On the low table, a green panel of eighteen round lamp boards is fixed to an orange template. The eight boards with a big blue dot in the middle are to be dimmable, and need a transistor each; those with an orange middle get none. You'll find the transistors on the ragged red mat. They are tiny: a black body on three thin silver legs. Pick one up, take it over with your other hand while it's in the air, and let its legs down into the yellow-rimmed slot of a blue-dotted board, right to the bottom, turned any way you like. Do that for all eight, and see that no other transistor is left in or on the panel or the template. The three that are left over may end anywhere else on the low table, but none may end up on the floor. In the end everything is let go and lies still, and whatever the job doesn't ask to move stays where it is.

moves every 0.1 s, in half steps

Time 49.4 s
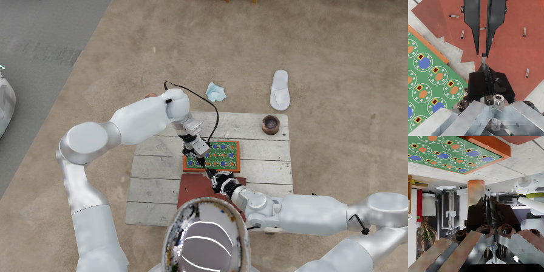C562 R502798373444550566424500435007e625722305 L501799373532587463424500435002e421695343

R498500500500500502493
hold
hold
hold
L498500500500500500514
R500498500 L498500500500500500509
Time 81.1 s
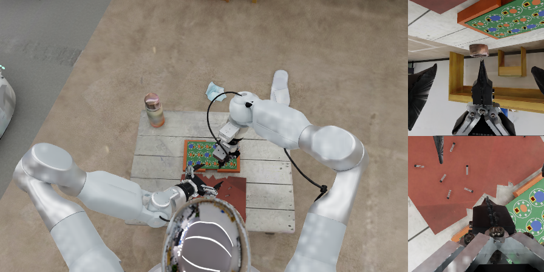C562 R515798372474591468421499562000e586686336 L511795369562549561430501571093e397698331

R500504502485528511500 L507504510
R502502502487522511500 L505504510
R502502500492512506500 L501502510
R502504502 L498498508
L500498506
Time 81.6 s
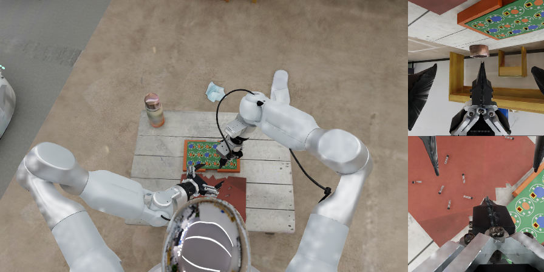C562 R515798372465587466430500571000e590690335 L512796369562549561430500572093e398699332

L500498504
L498498504
L498498504
L498498504
L498498504
R504502494506490494514 L494498502502500500460
R507502488511480489509 L488498499502500500460
R503500486515470487507 L484498495500500500460
R503500486517466487500 L485498491498500500460
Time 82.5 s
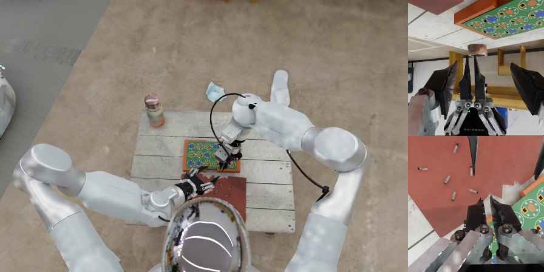C562 R516799371475591468422500562008e587687335 L510796369562548561430500571055e397698330

R503500486519466489500 L485498491500500500460
R505500484520466491500 L485498491500500500469e477504483
R505500484518466491500 L485500491500500500483e477506481
R503502484518466491500e500488496 L490498493500500500494
R503504484518464493500e508494496 L489498491
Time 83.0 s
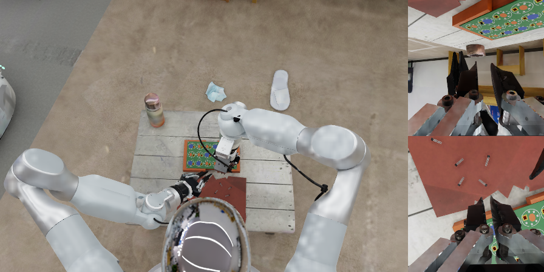C562 R518801368494598481405500532008e584681335 L506795368562548562430500571014e392699327

R499502482518464497500 L487500491
R501504482516464499500 L488500493
R503502482516464499500 L488498493
R505506484516466499500 L490498493
R505506482516464499500e524500491 L494500494
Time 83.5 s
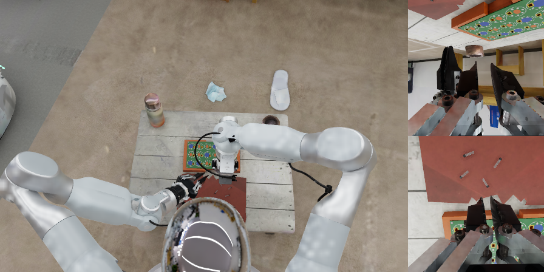C562 R519803365500600496400500500008e587678333 L503795366562549562430500571014e390698324

R505506482514464501500e529506488 L498500496
R501508478512464505500
R503510478512462503500
R505510478510462503500
R503510480508462504500
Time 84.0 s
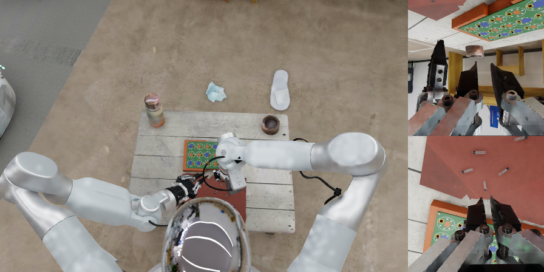C562 R520805362496600508406499466008e594680330 L503795366562549561430500571014e389698324

R505512482506464504500
R505514480502462504500
R507514480500462502500 Le494504494
R507514484500462502500 Le494504494
R505514484500462502500e498484496
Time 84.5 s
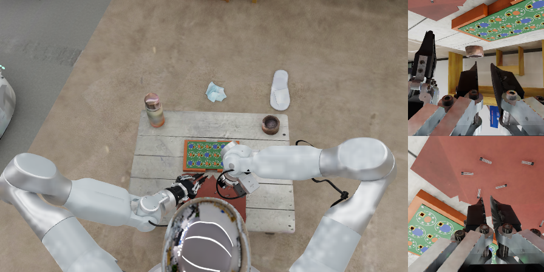C562 R520808359490599509424498435008e598682328 L503795366562549561430500571014e389698323

R505514484498464500500e486474501
R509510489500462496500
R508510494502462498500
R506512492500462498500e480476503
R507516488498462496500e464466508
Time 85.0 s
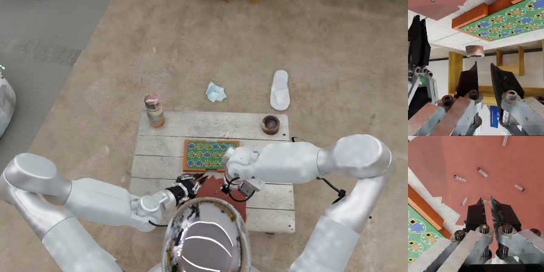C562 R521811356488599505452498412008e595678329 L503795366562549561430500571014e389698323

R510512497502460494500
R508512498502462496500
R506514496500462496500e445462511
R506514496500462494500e429454512
R514510503501462488500
